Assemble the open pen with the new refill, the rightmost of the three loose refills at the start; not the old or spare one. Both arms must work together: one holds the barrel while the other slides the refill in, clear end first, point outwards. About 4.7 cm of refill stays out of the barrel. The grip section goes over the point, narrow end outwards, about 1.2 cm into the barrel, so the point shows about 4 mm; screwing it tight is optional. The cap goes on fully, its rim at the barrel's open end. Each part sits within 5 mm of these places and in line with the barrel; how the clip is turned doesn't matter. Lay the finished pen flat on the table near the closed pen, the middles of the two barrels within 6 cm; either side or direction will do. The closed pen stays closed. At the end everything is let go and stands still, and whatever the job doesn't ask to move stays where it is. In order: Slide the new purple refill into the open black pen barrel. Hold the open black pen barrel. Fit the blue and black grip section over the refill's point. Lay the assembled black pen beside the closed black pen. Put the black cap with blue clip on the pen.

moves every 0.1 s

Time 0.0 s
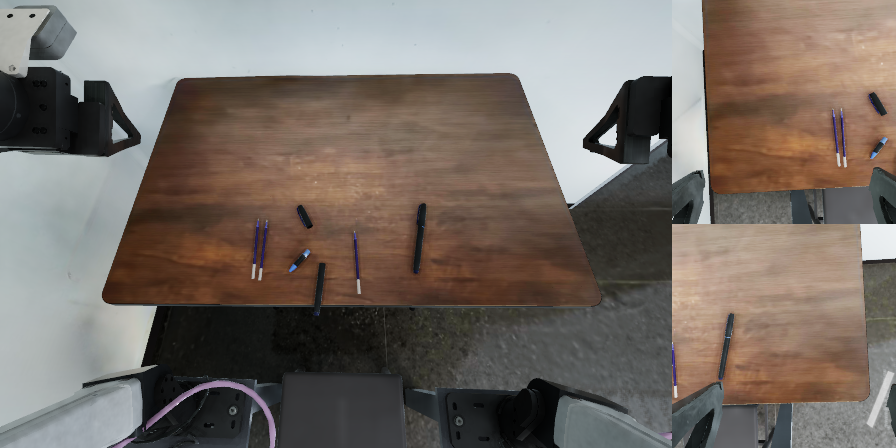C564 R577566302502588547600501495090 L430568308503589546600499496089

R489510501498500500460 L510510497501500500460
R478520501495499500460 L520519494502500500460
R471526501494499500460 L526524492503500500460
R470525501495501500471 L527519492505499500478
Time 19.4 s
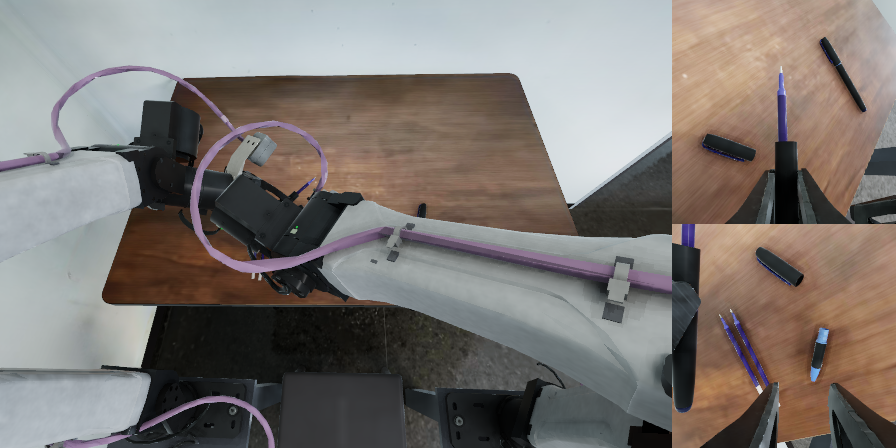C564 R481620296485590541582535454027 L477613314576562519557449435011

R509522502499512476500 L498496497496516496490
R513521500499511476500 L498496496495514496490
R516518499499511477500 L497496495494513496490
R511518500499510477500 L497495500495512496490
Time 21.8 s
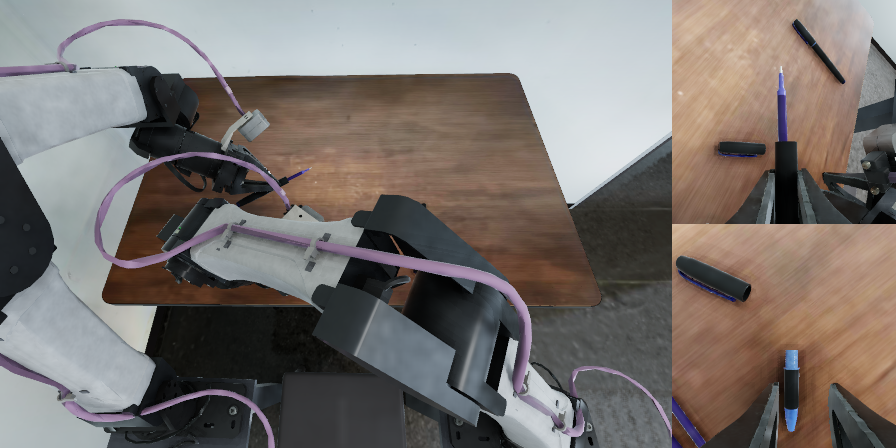C564 R481633296533587537578498437027 L473611320581559495536445425011

hold
R498506501500502501500
R497511501500503501500
R497513501500504501500
R498515500500503501500
R498514500
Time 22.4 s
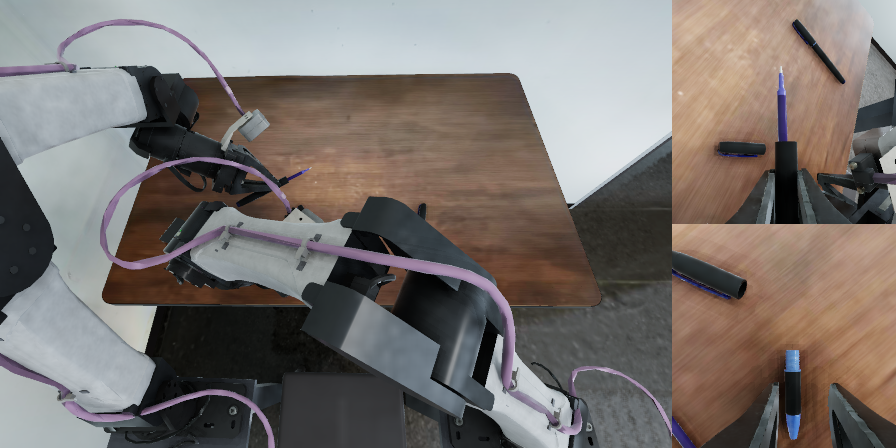C564 R481636296534586537576497435027 L473610320581559495536445425011

R497512501
R498512500
R500515499
R501516499
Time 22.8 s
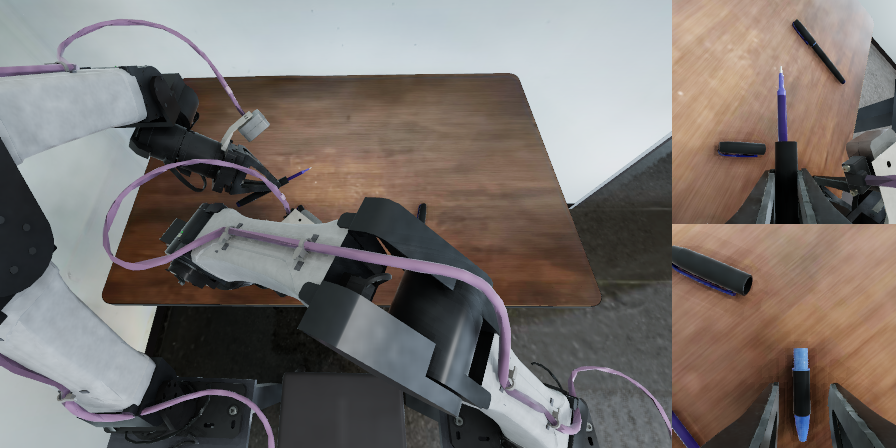C564 R480637297533587537576499435027 L473610320581559495536445425011

R501516498
R501514498
R501511498
R502509498
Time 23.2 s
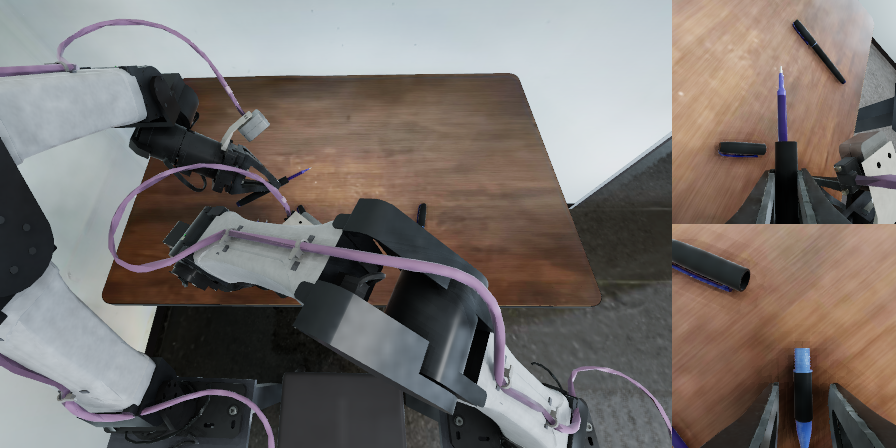C564 R480639297533587537576499435027 L473610320581559496536445425011

R502508498
R502508498
R502508498
R502507498
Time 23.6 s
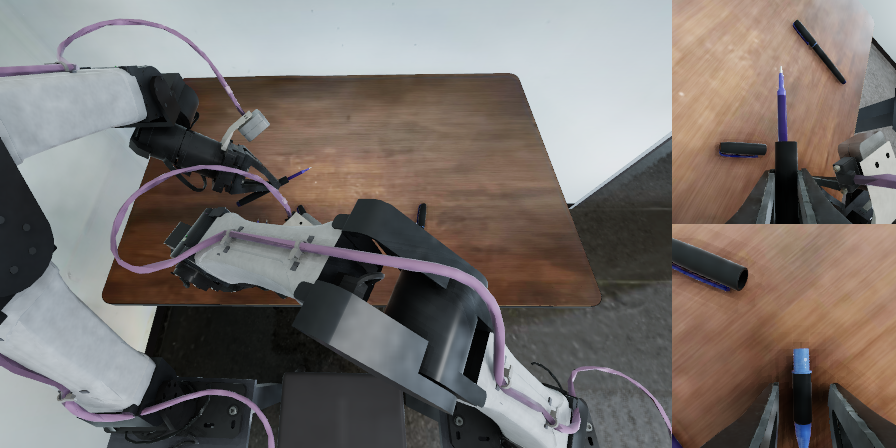C564 R480639297533587537576499435027 L473610320581559496536445425011

R501506498
R501506498
R501506498
R501506498
R501506498
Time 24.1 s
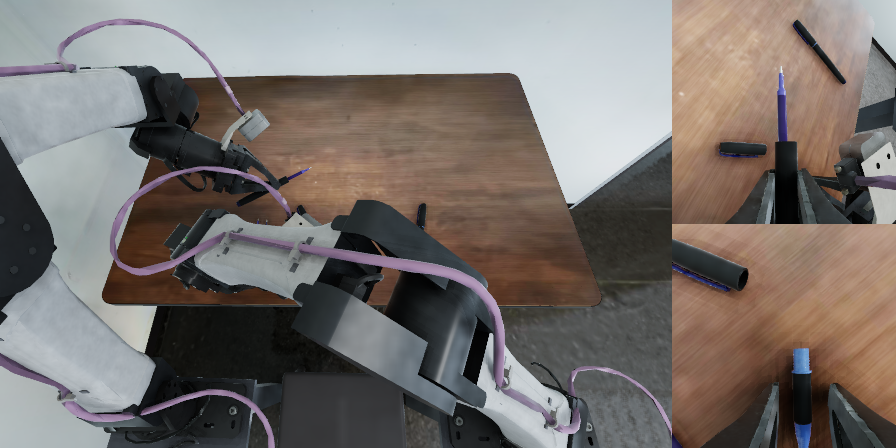C564 R480639297533586538576500435027 L473611320581559496536445425011

R501506498498500500473
R501506498498500500473
R503505496497500499490
R503505495497500499491
R503505495497500499491
R503506496497500499491
R504497496497498497491 L500500499
R503488496498495496491 L501501499
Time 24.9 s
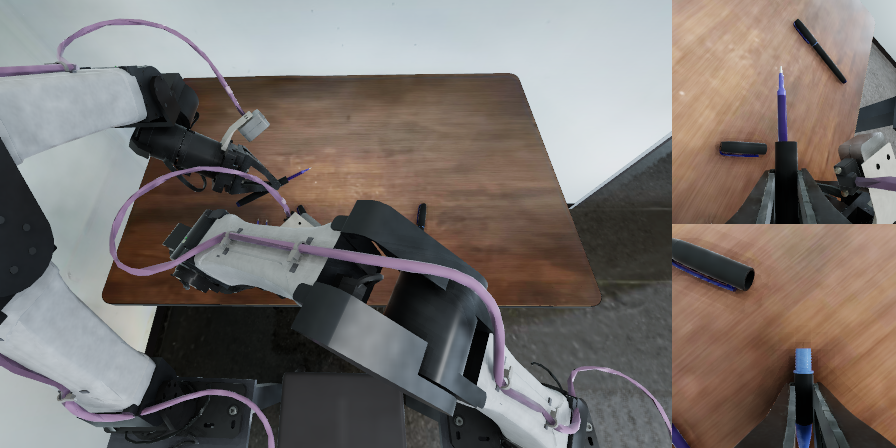C564 R480639297532586539576501435009 L473611320580559496536445425011

R505484497500489493491 L501501498500501500490
R506480499502482489491 L501502498500502500490
R507476502504477488491 L501503497
R506473505506475488491 L502503497500503500490
